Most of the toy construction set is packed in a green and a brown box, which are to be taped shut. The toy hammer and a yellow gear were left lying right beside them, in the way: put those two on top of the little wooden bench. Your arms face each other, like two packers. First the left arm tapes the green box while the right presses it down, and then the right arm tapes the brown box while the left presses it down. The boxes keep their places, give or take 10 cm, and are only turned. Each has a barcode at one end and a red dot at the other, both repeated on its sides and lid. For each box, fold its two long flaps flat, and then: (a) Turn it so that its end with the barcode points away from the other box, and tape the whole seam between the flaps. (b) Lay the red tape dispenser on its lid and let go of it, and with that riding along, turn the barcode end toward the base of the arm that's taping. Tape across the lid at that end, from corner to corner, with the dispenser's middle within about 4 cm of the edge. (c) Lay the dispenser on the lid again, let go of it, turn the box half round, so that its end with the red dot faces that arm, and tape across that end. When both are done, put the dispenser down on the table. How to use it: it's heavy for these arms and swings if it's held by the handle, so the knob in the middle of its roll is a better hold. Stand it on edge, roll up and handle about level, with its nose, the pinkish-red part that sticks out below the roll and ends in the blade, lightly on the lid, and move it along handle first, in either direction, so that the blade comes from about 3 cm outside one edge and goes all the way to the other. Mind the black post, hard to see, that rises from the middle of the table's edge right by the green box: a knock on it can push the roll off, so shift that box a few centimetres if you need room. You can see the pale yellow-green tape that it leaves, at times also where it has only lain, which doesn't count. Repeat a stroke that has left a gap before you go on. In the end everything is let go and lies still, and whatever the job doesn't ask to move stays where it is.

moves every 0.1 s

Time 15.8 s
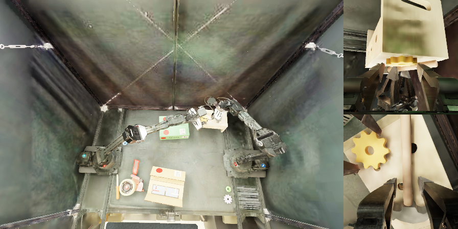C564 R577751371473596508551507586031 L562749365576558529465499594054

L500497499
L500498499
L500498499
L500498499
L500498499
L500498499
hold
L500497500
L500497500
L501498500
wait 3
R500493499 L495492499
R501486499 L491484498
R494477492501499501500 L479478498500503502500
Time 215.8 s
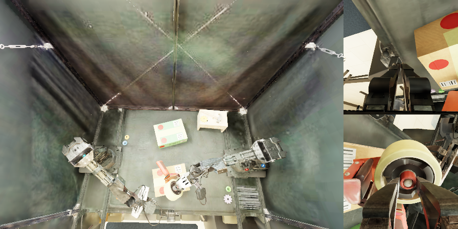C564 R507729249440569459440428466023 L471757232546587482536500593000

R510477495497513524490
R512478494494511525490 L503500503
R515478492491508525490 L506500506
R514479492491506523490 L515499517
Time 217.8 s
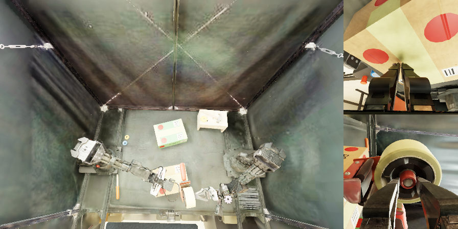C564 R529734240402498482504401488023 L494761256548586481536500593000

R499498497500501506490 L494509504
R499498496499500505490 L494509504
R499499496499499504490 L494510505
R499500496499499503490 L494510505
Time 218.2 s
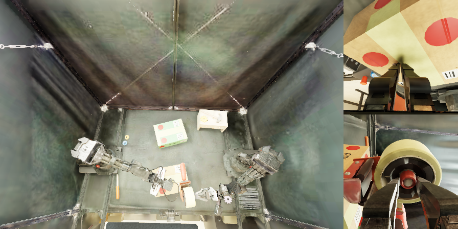C564 R529737240401497483506401487023 L494762256548586481536500593000

R499498496499499503490 L494508504
R499495497499499504490 L495507504
R499493496499499504490 L494507504
R499492497499499504490 L494507504
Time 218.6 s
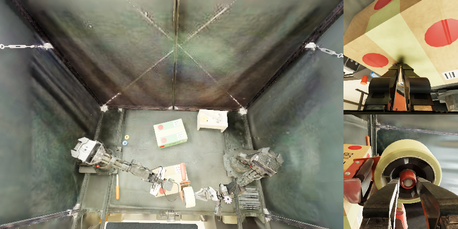C564 R529738240401496484506401487023 L494762256549585481536500593000

R499492496499499504490 L494507505
R499492496499499503490 L495506503
R499494497 L496505503
R499494497 L496505503
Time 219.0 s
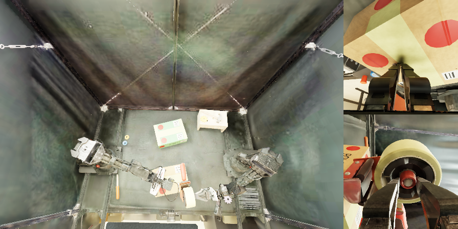C564 R529737239402495483507401487023 L493762256549585481536501593000

R499495498 L496505503
R498495498 L497505503
R499496498 L497505502
R499497499 L498505502
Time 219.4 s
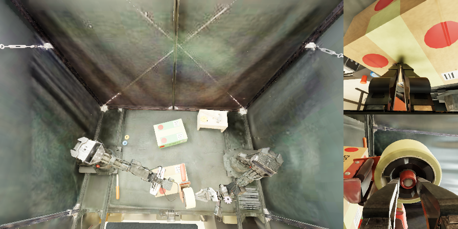C564 R529736239402494483508401487023 L493762256549585481535501594000

L498505502
L498505502
L498505502
L498505502
L498505502
L498505502
L498505502
R500502501 L498505502
R500504502 L498505502
R501509503 L498505502
R501514505 L498505502
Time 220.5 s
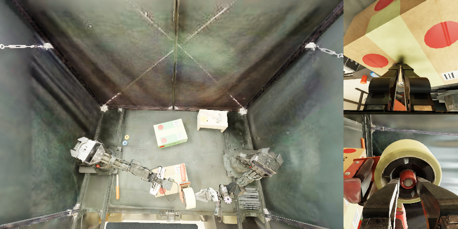C564 R529736239402492483510401490023 L493762256549585481535501594000

R499517513 L498505502
R499517521 L498505502
R495514535 L498505502
R493512544502501498490 L498505502
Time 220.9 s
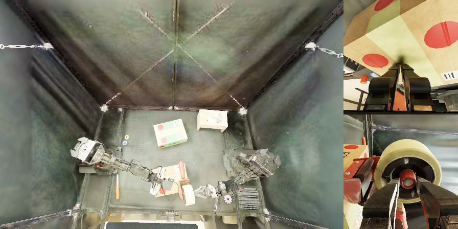C564 R528738244402491481511401490023 L493762256549585481535501594000

R495510540 L498505502
R495510544502502498490 L498505502
R495510545502502497490 L498505502
R496510542502502497490 L498505502
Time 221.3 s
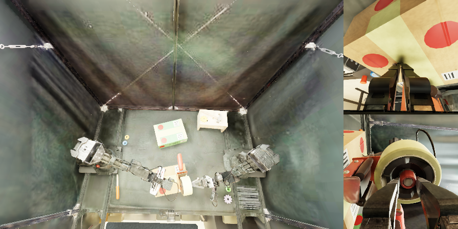C564 R526738254403490480512401490023 L493762256549585481535501594000

R496510544502503497490 L498505502
R497510543502502497490 L498505502
R497510539501502497490 L498505502
R497510543501503496490 L498505502
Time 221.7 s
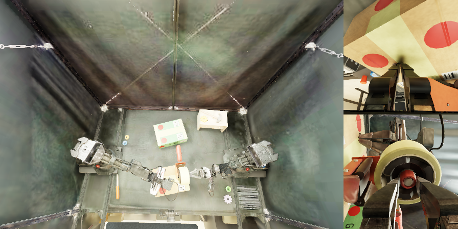C564 R523738267402490481512401489023 L493762256549585481535501594000

R497509544501502496490 L498505502
R498509539501502496490 L498505502
R498508538500502496490 L498505502
R499507532500501497490 L498505502
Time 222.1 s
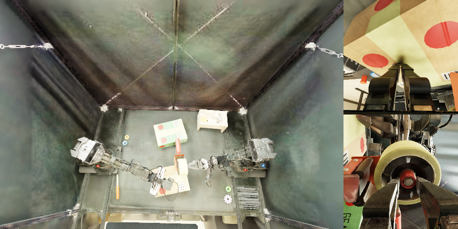C564 R522738279402491481512401488023 L493762257549585481535501594000

R498506530500502497490 L498505502
R497505529500503497490 L498505502
R498505521499502497490 L498505502
R498505517499502498490 L498505502
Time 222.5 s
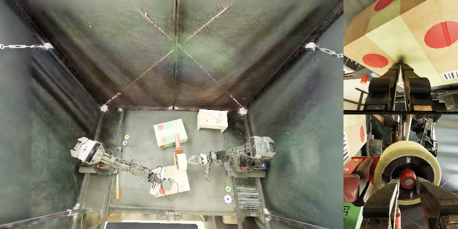C564 R521738287402492480511401487023 L493762257549585481535501594000

R498505516499502498490 L498505502
R498505516499502498490 L498505502
R498506516499503498490 L498505502
R498507515499503498490 L498505502
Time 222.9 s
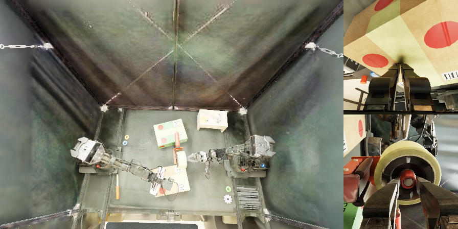C564 R520737290402492480511402487023 L493762257549585481535501594000

R498507514498502497490 L498505502
R498507514498502497490 L498505502
R499508511499503498490 L498505502
R499507509499503498490 L498505502
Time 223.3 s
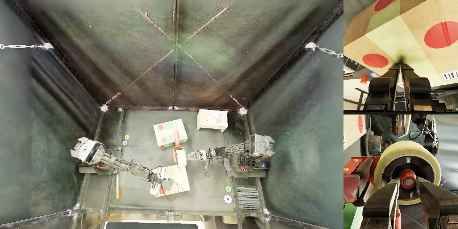C564 R520737292402492480511401487023 L493762257549585481535501594000

R499508507498502498490 L498505502
R499507506499502498490 L498505502
R500507506499502498490 L498505502
R499507507498503498490 L498505502
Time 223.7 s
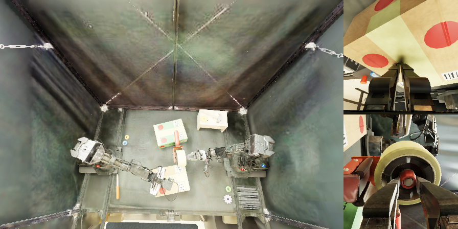C564 R520737292402492480511401487023 L493762257549585481535501594000

R500506506499503498490 L498505502
R500503504 L498505502
R501502502 L498505502
R501502501 L498505502
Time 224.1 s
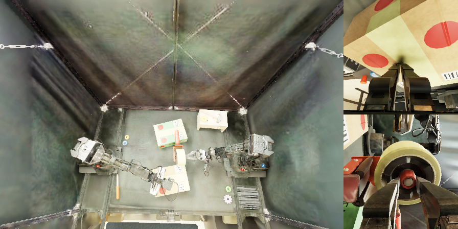C564 R520738294402493482509401488023 L493762257549585481535501594000

L498505502
L498505502
L498505502
R501489500499500499490 L497499502
R501476500498500499490 L497493503
R501465500492501497490 L496487503502503501514
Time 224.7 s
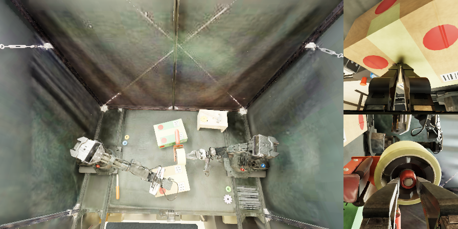C564 R520735294402496483506401491023 L492762257547587482536500593001

R500462500487503495490 L496482503502506500506
R499464499484504494490 L495480504502510499506
R497465497482504495490 L495478502501512498500
R497467497481505495490 L494480504501513498508
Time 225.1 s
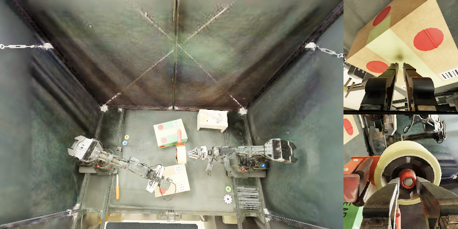C564 R521726295401503489496401512023 L488760260541589480548498588008

R497468498480505495490 L493483505500513498507
R496468498480505495490 L492485505500513498509
R495469498480505496490 L492486505501513498506
R492471495480505495490 L491488505501514498510
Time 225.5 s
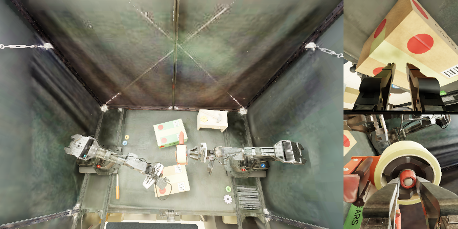C564 R520719295401510495489408537023 L483759263536590475563496577018

R490473492480504495490 L491489505501514499507
R487480489481503493490 L491490506501513499509
R486485488481503492490 L492489505501513498506
R486491488482504490490 L491491505502514498510
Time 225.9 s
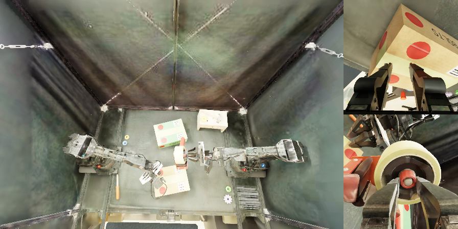C564 R517716292402520497482421558023 L479758266529591472576495565029

R486496488482504489490 L491491506502513499507
R486501488483505488490 L491491505501513499509
R485503489483506488490 L491491506501514499506
R486502488484507488490 L491491506501514498510
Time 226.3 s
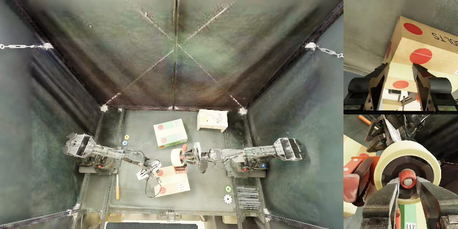C564 R514719290406534498476436573023 L474758268523593471586495551038

R486502488484507488490 L492492506502513498507
R486502488485508488490 L491492505502513499509
R486502489486508488490 L491492506502514499506
R487502489486509488490 L491492507502514499508
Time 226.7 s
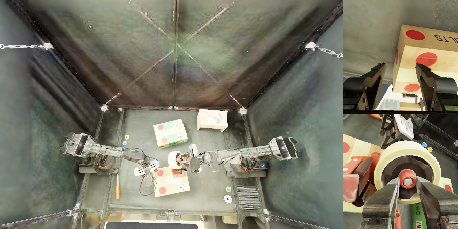C564 R511724287414551500476459588023 L469758272516594470594495533049

R487502488486510488490 L490493507502514499505
R487502488486511489490 L491494506502514499500
R487502488488511489490 L491494506502514499500
R487502488488511488490 L491494507502514499500
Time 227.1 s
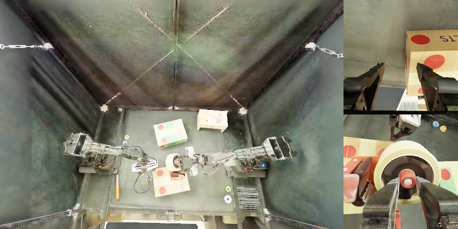C564 R508728284424565502484478596023 L465758275509595470599495515052

R487502489488512488490 L490494507502514499500
R487501489489513488490 L490494508503514499500
R488501489490514488490 L490495507503514499500
R488501489491514489490 L492495506502512499500
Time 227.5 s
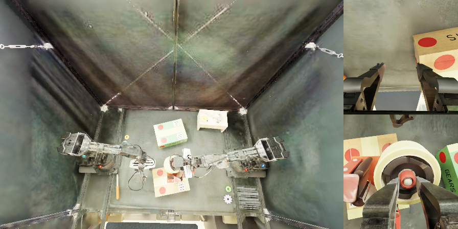C564 R505731282435576504497492600023 L460758278504596472600496499052

R488501489491514489490 L495494504501510499500
R488500489491515489490 L498495502501506499500
R488500489492515489490 L500495501500503499500
R488501489493516489490 L502495500500502498500
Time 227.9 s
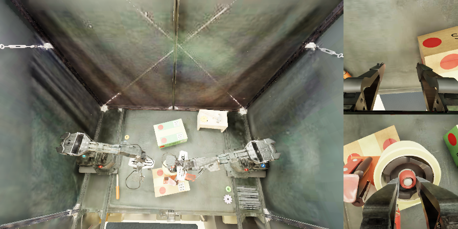C564 R502736279452587507519503598023 L458758279500596474599497490052

R488501489494516490490 L502495500
R489502489495517491490 L502495500500502498500
R490502489496518492490 L502495499500503498500
R490502490497518492490 L502495499
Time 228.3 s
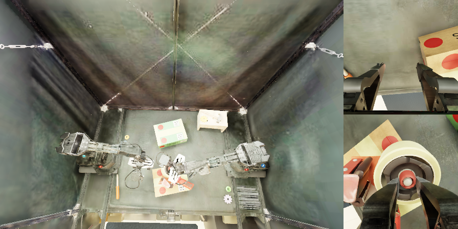C564 R499740276466594509542506591023 L457758280500597474599497488052

R490502490498518492490 L502495499500502498500
R491502492499518492490 L502496499500502499500
R493503493499518491490 L502495499500502499500
R495503495498514491490 L502495499500502498500
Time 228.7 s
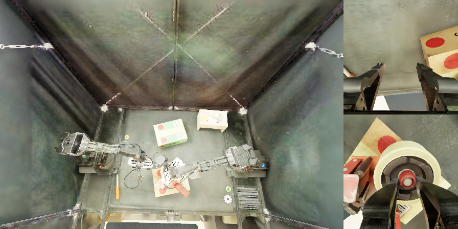C564 R497745274481597513562502578023 L456758280499597475599498485052

R496502495497509492490 L503495499500502498500
R497498498498505495490 L503495499
R497496500498503498490 L503496499500502498500
R497496502 L503496499
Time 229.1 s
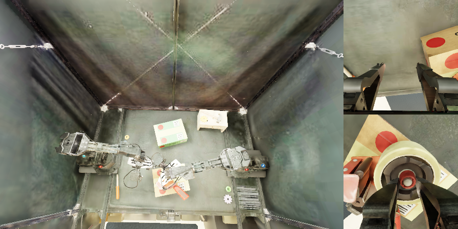C564 R496749272490599510566499575023 L456758280498597475599498483052

R498498502499501500490 L503495499
R498499501 L503495499
R498499501 L503495499499502498500
R499498500 L502496499
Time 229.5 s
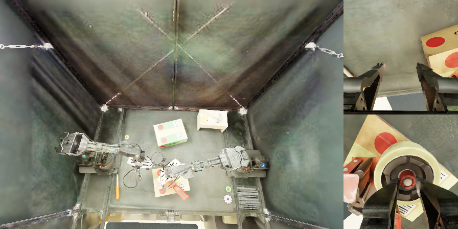C564 R496749272490599509567500574023 L456757281499597475598497482052

R498498501501500501519 L501497499500502499500
R498498501501500501519 L501497500
R499498501501500500516 L500498501500503500500
R501497500 L500498501
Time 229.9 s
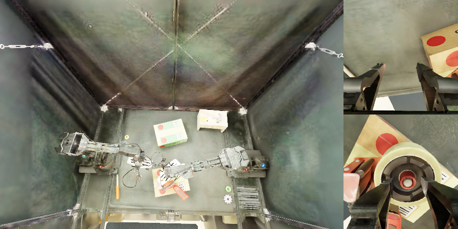C564 R496750272489599509567501574041 L455757281498597475598497480052

R501496500 L501498501500502499500
R500496501 L501498500
R500497501 L501498500
R500498501
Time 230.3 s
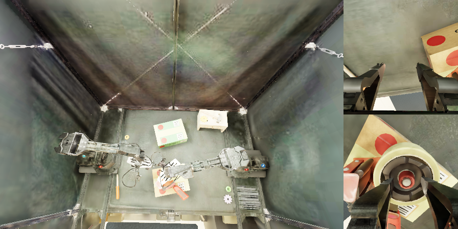C564 R496749273490599509567500574041 L455757281498597475598497479052

hold
hold
hold
R500492498 L501493500
R499485497500501501500 L501486500
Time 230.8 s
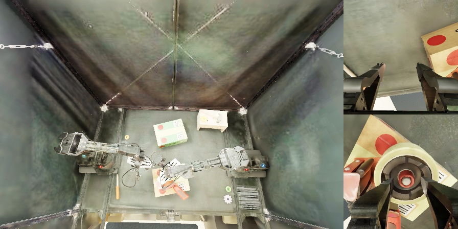C564 R496748273490599510568500574041 L455756281498597475597497478052

R494479487499506505500 L502476500
R490478477499510508500 L504468500
R486482466499513510505 L506467500
R484488461498514510505 L508468501
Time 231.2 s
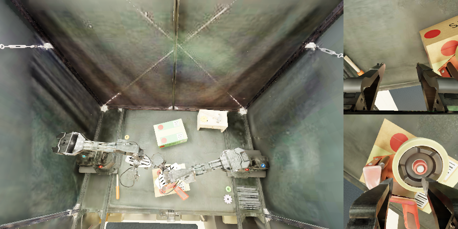C564 R492741266482598510578508562044 L455747281497597475597497477052

R488496470499509506500 L508477501
R486498471498510506500 L514480502501500499500
R484498469497513508500 L520481503
R488500475498510506500 L517486502
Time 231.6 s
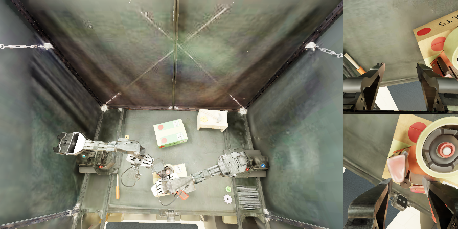C564 R487739255476596510586516549045 L459740282498597476597496476052

R488500470497509507506 L521492503
R484500467496512509506 L527496504
R488500475497509507500 L522498503
R488502472497509506500 L524500504
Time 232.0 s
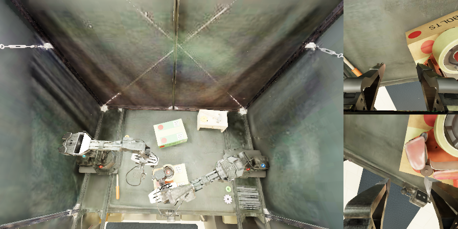C564 R482739246469594510590526536050 L466740283497597476597497477052

R486504469495513507500 L528502504
R487514470495516507500 L537504505
R490521473496516505500 L542505506
R493518482498511503500 L534504505
